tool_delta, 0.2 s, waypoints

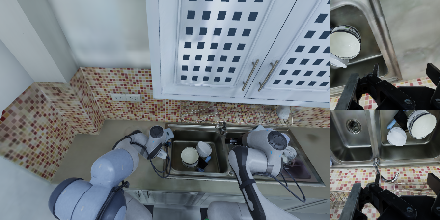R 406 760 434, 2 88 48, -100 -1 7, 88. L -24 946 527, 5 94 32, -94 -6 33, 88. Camera 1345, 0 74 67, 100 0 0

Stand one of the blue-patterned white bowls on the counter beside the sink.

R501483501 L500488506500500500460
